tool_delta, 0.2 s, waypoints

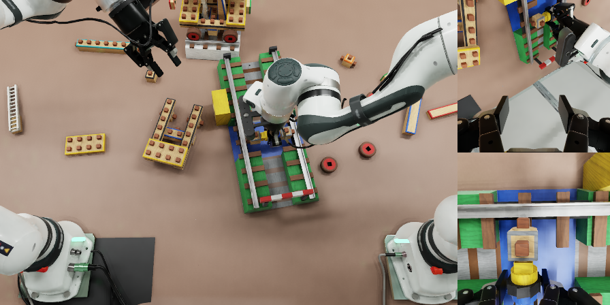R 118 961 418, 1 100 1, -16 -1 99, 45. L -156 704 489, 54 63 -55, 79 -61 7, 61. Camera 1035, -1 94 35, 100 1 0

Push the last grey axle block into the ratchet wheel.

R502501501501501500460 L500500500500500500501
